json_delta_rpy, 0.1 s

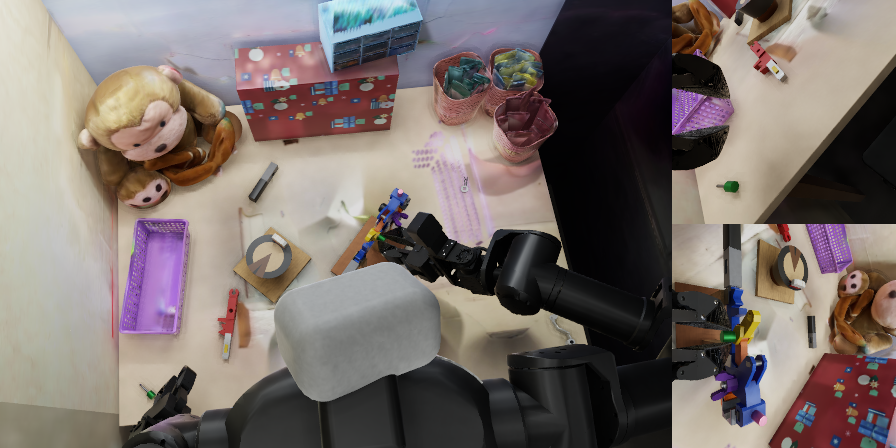R 380 -107 152, 53 52 -67, 73 -69 5, 14. L 161 348 70, 66 0 -75, -46 79 -40, 31. Camera 6 15 1266, 35 -2 -93, -10 -99 -2

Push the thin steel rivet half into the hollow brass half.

{"right": {"grip": 0.00}, "left": {"position": {"x": -7.4, "y": 8.0, "z": -2.7}, "rotation": {"roll": 1.5, "pitch": 1.7, "yaw": 1.5}, "grip": 0.35}}
